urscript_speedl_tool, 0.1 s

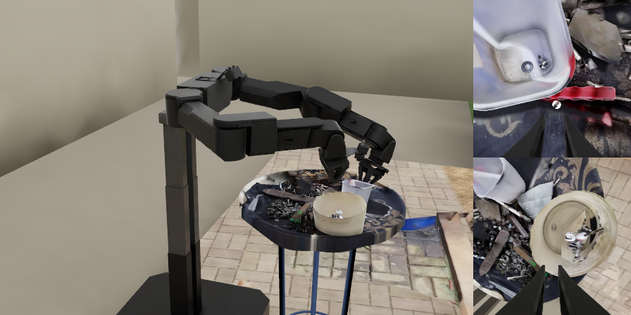R 301 614 1495, 17 94 29, 17 26 -95, 14. L 457 753 1761, -44 85 -29, -54 1 84, 21. Base. Camera 790, 0 34 94, 100 0 0

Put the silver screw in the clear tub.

speedl(in_tool([0.000, 0.000, 0.000, 0.00, 0.00, 0.00]), a=5) # right
rq_move(219) # right
speedl(in_tool([-0.003, -0.003, 0.013, 0.01, -0.05, 0.00]), a=5) # left
rq_move(202) # left
set_base([0.000, 0.000, 0.00])
